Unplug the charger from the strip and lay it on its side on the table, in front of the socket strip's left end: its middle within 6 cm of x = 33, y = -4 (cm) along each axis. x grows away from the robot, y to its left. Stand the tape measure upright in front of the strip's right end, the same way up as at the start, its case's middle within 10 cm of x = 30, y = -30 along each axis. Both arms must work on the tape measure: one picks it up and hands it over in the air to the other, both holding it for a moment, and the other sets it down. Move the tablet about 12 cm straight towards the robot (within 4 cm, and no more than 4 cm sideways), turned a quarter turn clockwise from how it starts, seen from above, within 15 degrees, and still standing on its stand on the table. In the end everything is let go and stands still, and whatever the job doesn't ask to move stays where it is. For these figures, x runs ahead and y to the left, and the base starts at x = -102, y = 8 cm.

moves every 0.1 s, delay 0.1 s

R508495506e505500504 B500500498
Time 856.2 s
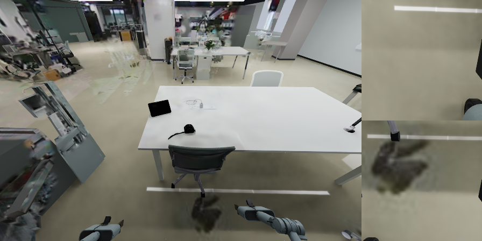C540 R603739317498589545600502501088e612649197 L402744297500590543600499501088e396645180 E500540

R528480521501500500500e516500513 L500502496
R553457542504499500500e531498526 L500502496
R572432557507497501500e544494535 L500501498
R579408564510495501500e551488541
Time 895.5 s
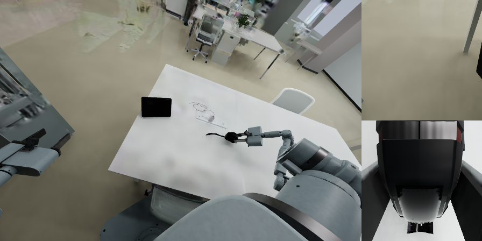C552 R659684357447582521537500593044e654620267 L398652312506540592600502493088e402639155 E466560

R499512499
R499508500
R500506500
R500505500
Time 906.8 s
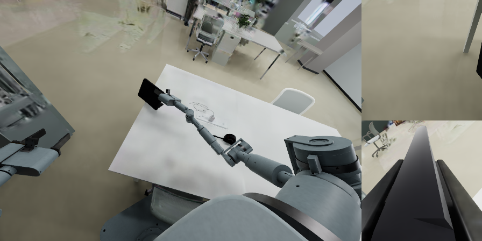C552 R494657418429520567567548557016e605636297 L397652312506540592600502493088e402639155 E466560

R492497468502510505490e510505484
R494498465500509505490e510504485
R497498463500508505490e509504485
R500500461499509505490e509504485
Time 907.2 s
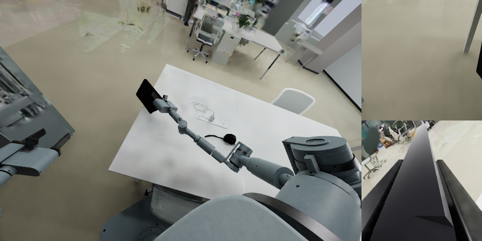C552 R492655403440512579571553546016e610638290 L397652312506540592600502493088e402639155 E466560

R503502459498509505490e509503486
R505504459497508505490e509503487
R507506460497508504490e508502487
R509507460497507504490e508502488
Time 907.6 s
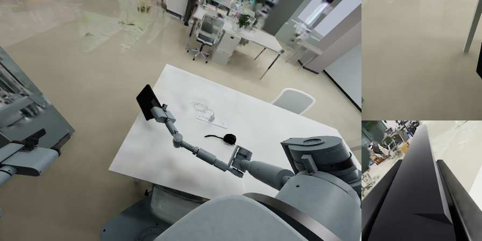C552 R496656387451511587573559534016e614639284 L397652312506540592600502493088e402639155 E466560

R510507461496507503490e508501489
R512507465496507502490e507501490
R511507468496505503490e506501491
R511507471496505502490e506500492
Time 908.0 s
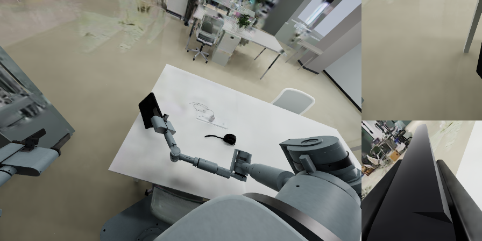C552 R501659372460514590573565522016e617640280 L397652312506540592600502493088e402639155 E466560

R510506475497504501490e504500494
R507504481497503501490e503500495
R506503486498502501490e502500497
R504502492e501500498
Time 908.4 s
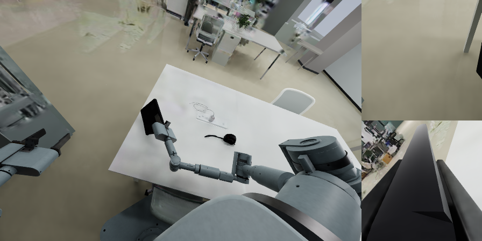C552 R505661364464517592573566516016e618640278 L397652312506540592600502493088e402639155 E466560

R501501497e500500499
hold
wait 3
R499504502500502500490
R499509503500503500490
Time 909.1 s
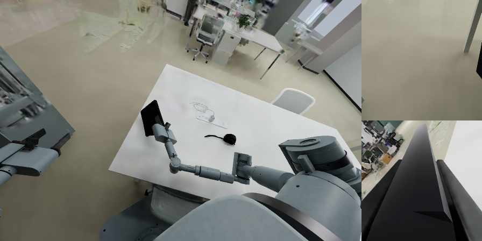C552 R506662364466517592573566515016e618640277 L397652312506540592600502493088e402639155 E466560

R498512503499503500490
R498513504500504500490
R497513505500504500490
R497507503
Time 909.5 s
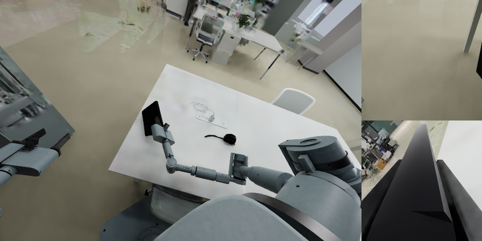C552 R505667365471518594574567511016e613641276 L397652312506540592600502493088e402639155 E466560

R498507502500502500490
R499511504500504500490e486503493
R498513504500504500490e483504492
R498508502
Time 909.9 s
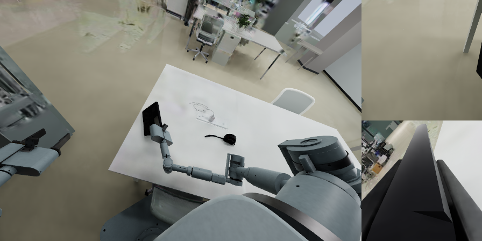C552 R504671367475517595574567507016e609642275 L397652312506540592600502493088e402639155 E466560

R499505501
R500507500
R500508500
R500507500
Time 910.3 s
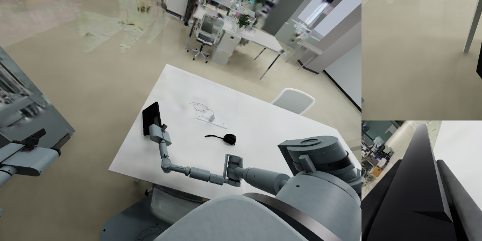C552 R504671367475516596574567508016e607642275 L397652312506540592600502493088e402639155 E466560

R500507500
R500508500
R500506499499501499535
R501503499499501499535
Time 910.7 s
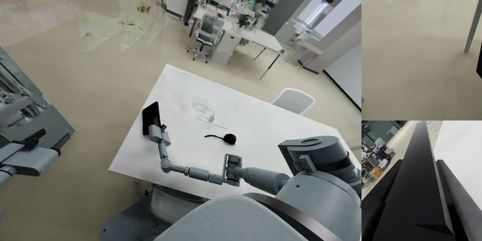C552 R503674367476517595574567507029e606643275 L397652312506540592600502493088e402639155 E466560

R500501500500500499521
hold
hold
hold
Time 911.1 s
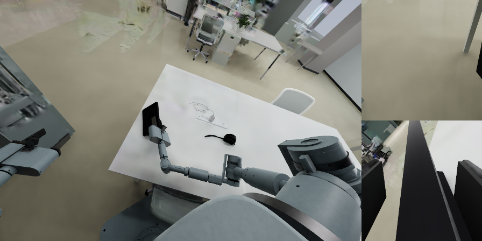C552 R504675367476517596574567506051e606643274 L397652312506540592600502493088e402639155 E466560

hold
R504497497500500500510
R508493493500500500510
R505496495
R506496496500500500520
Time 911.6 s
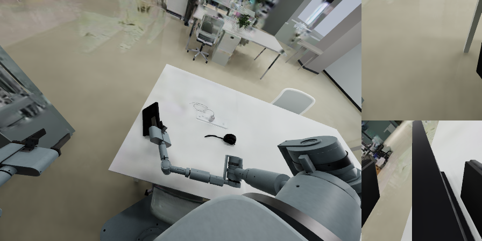C552 R505673365476517595574567506060e608643273 L398652312506540592600502493088e402639155 E466560

R508493494500500500520
R509492493500500500506
R509492493
R505496495
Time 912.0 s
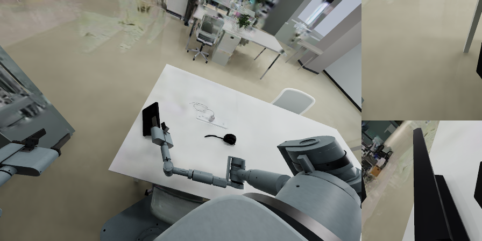C552 R507670363476517595574567507081e611642272 L397652312506540592600502493088e402639155 E466560

R503494497500500500508
R504489498500500500508
R504487497
R504488497
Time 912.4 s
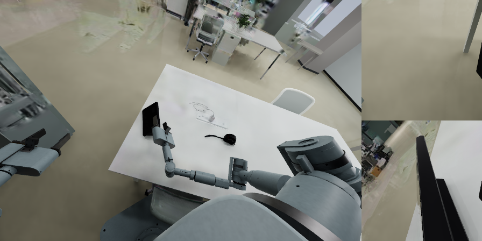C552 R509665361476517595574567507088e613642271 L397652312506540592600502493088e402639155 E466560

R502488498
R501487500
R500486500
R500486500
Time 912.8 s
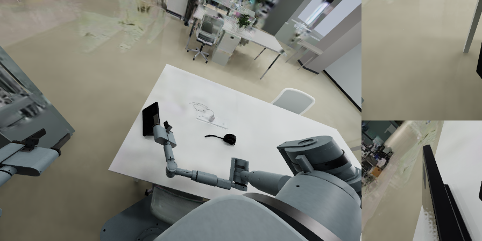C552 R510660361476517595574567507088e614642270 L397652312506540592600502493088e402639155 E466560

R500492500
R500498500
hold
hold
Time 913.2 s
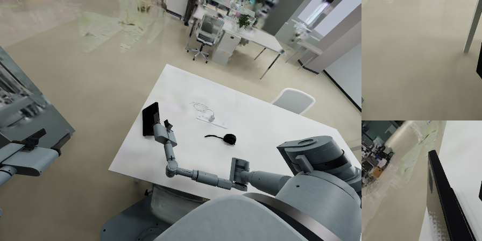C552 R510657361476517595574567507088e617641269 L397652312506540592600502493088e402639155 E466560

hold
R511507505499501497500e507499498
R542525518498503491500e522495493
R582544532496506483500e541489487
R620555540494509476500e554482482
R646552542494509472500e562475481
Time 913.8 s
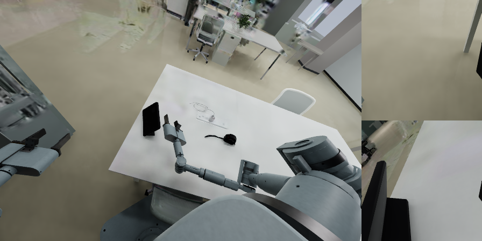C552 R534670371485525596585553499088e627638266 L398652312506540592600502493088e402639155 E466560

R659539539494508471500e565467482
R657521533495507472500e561463485
R639504527496505476500e552463490
R607494520497503482500e540468494
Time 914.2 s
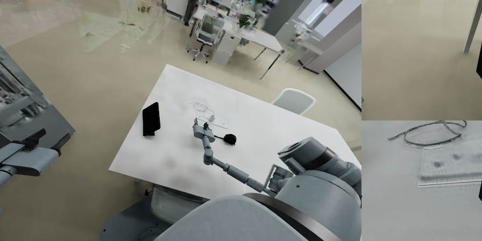C552 R604684388510534593599510486088e652625260 L398652313506540592600502492088e402639155 E466560

R564492512499501489500e523480497
R525496505500500495500e509492499
R505500500
hold
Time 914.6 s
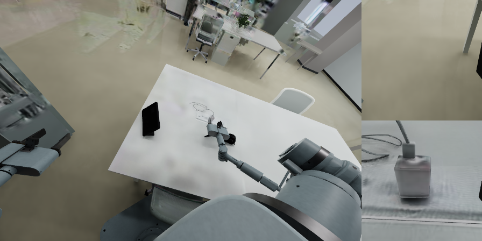C552 R621682392514534593599499485088e660618259 L398652312506540592600502493088e402639155 E466560

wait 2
R499504505500501500495
R500507509500501500495
R499508511500500501487
R500508512500500501488
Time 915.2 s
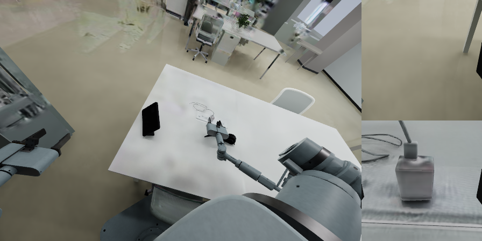C552 R620683394515533593599500484081e658619260 L398652312506540592600502493088e402639155 E466560

R500508512500501500495
R500508510
R499508510499501500491
R500508511499501500491
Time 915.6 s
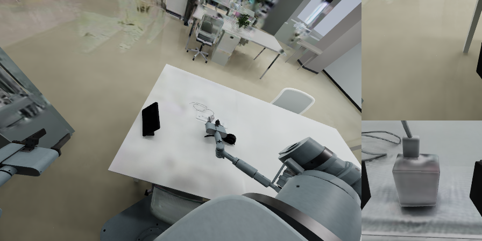C552 R621687399516534593599500483071e655622263 L398652312506540592600502493088e402639155 E466560

R499508511500500500494
R500508509
R500507509
R500506509
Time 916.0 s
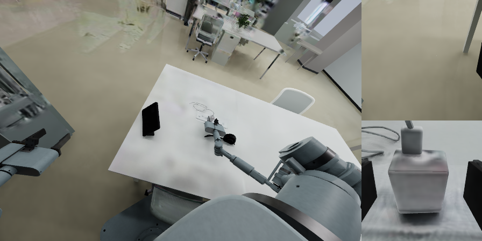C552 R621690404516534593599499483064e653624266 L398652312506540592600502493088e402639155 E466560

R500503505500500501491
R499501501500500501491
R499501500500500500482
R500500500500500500482
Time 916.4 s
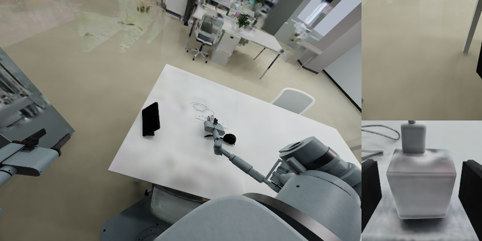C552 R620691405516534593599500483052e652625267 L398652312506540592600502493088e402639155 E466560

R500500500500500500482
R500500500500500500482
R500501500500500500482
R500500500500500500491
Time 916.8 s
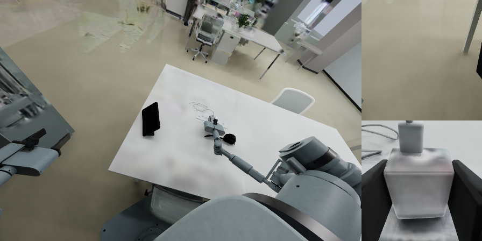C552 R621691405516534593599500483038e651625267 L398652312506540592600502493088e402639155 E466560

R500500500500500500491
R500496500500500500491
R500491500
R500488500
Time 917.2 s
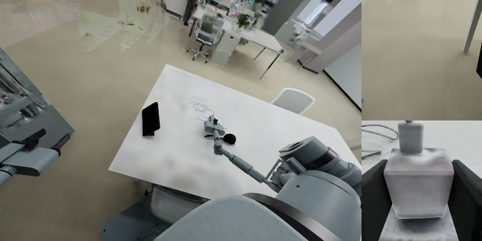C552 R621691405516535592599500483038e652624267 L397652312506540592600502493088e402639155 E466560

R499486500
R499486500
R499486500
R501486501
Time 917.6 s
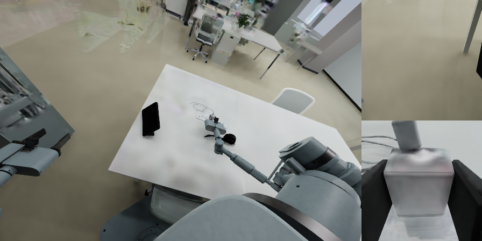C552 R620685404515535592599500483038e654623267 L398652312506540592600502493088e402639155 E466560

R501486500
R500491500
R500497500
hold
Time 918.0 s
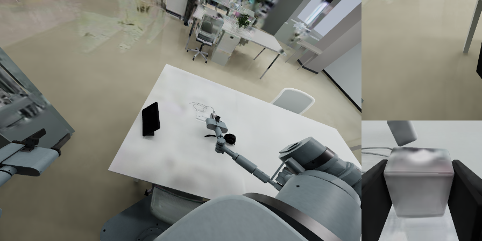C552 R620681404515535592599500483038e656622266 L398652312506540592600502493088e402639155 E466560

hold
hold
hold
hold
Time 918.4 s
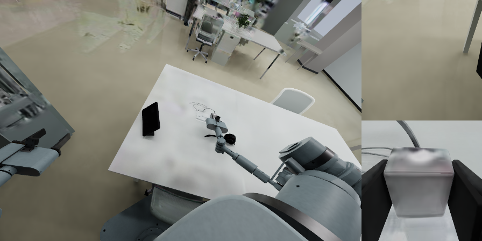C552 R620681404515535592599500483038e656621266 L398652312506540592600502493088e402639155 E466560

hold
R499497503501502502490e496503500
R497487510504506507490e488509501
R496473519507511516490e477516503
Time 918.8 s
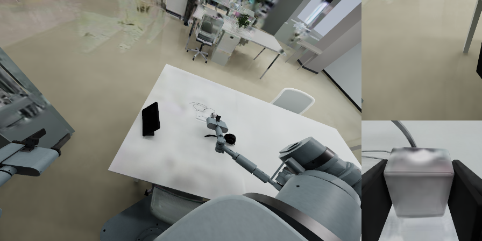C552 R620678406518533593598505479038e652624267 L398652312506540592600502493088e402639155 E466560

R496462525510516524490e465523504
R500454527513522530490e453527507
R506452525515526536490e443529510
R511455519515528541490e434527511
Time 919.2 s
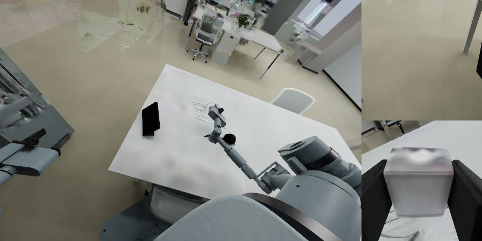C552 R621660417534527590575550457038e634633270 L398652312506540592600502493088e402639155 E466560

R517463510515530545490e426523513
R520476500515532548490e419517515
R519493489513534549490e415510516
R511511480511534550490e414502517
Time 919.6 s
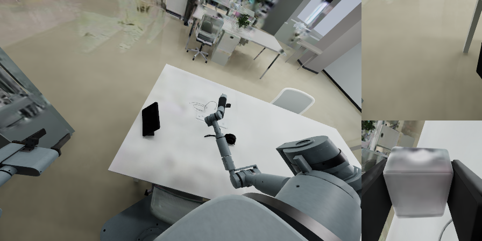C552 R629649418550537578511587451038e607640274 L398652312506540592600502493088e402639155 E466560

R499526472509534550490e414494516
R485539465505533549490e417486514
R469547461503531547490e422480511
R456549459500529543490e429476507
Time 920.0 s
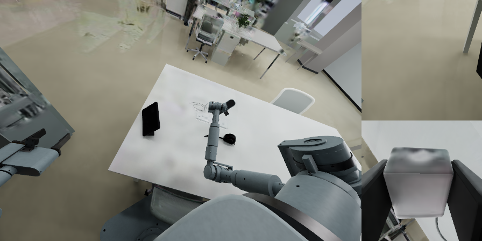C552 R626664403544571555423562481038e569636280 L398652312506540592600502493088e402639155 E466560

R447548458497526539490e437473505
R442542461496522534490e445472502
R442534464495518528490e455474500
R448526470495514522490e465478499
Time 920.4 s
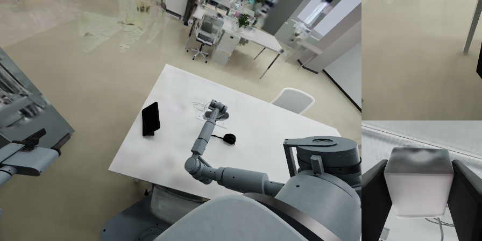C552 R603682386518590539402515510038e546626282 L398652312506540592600502493088e402639155 E466560

R460518477496510516490e475483499
R476510487497506510490e486490500
R490503495499502504490e495496501
R498500499
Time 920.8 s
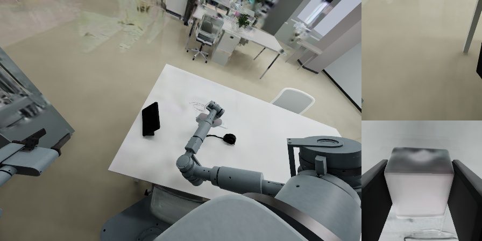C552 R592687379506594534402500519038e538621281 L398652312506540592600502493088e402639155 E466560

hold
hold
hold
R500504500
R500508500
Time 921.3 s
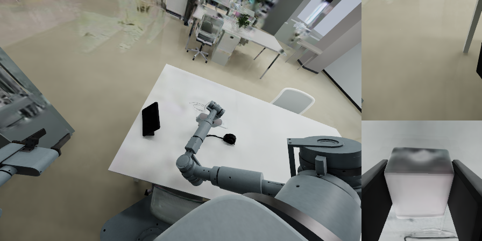C552 R592687379507594534402500520038e539622280 L398652312506540592600502493088e402639155 E466560

R500512500e517515490
R500514500e522519486
R503512499
R501509499
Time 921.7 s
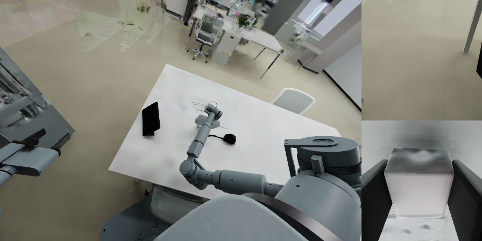C552 R591693378506594533402500519038e543625277 L398652312506540592600502493088e402639155 E466560

R500509499e513510492
R500508500e516511492
R502507499
R501503500500500499527
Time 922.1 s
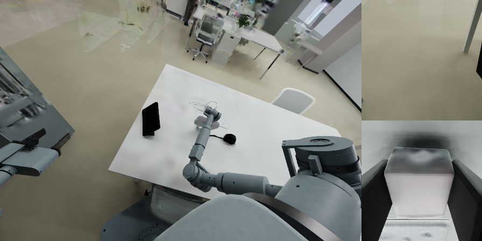C552 R592696379507594534402500520038e547628275 L398652312506540592600502493088e402639155 E466560

R500501500500500500527
R500500500500500500514
hold
hold
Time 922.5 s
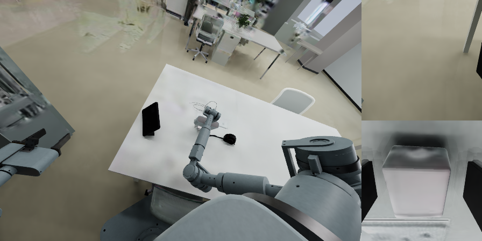C552 R591696379507594534402500519064e548628275 L398652312506540592600502493088e402639155 E466560

hold
R500495499500500500505
R500490498500500500505
R500487499500500500512e506504498
R500486499500500500510e508505498
R501486498
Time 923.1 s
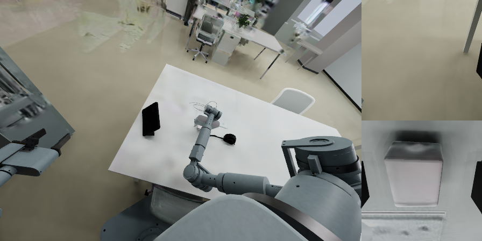C552 R591692378506594534402500519078e548629275 L398652312506540592600502493088e402639155 E466560

R500488498
R500488499500500500509
R500487499500500500509
R500486499e507504500
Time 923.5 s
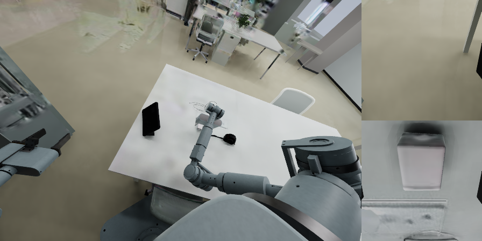C552 R592686377507594534402500520088e549629275 L398652312506540592600502493088e402639155 E466560

R500488499e508505499
R502495500
hold
hold
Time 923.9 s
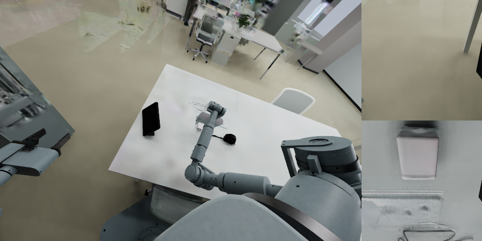C552 R591683377506594534402500519088e550630275 L398652312506540592600502493088e402639155 E466560

hold
hold
hold
hold
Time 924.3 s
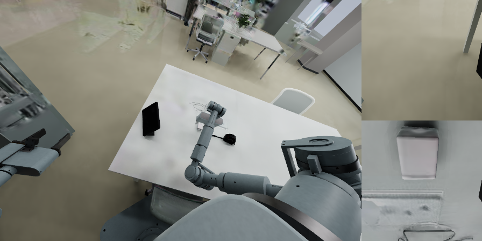C552 R591683377506594534402500519088e550630275 L398652312506540592600502493088e402639155 E466560

hold
hold
hold
hold
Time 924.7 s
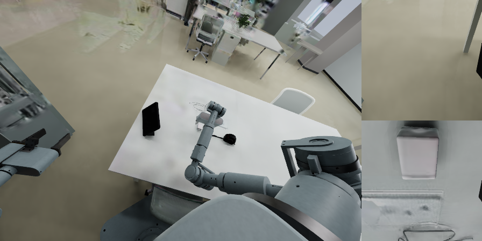C552 R591683377506594534402500519088e550630275 L398652312506540592600502493088e402639155 E466560

hold
hold
hold
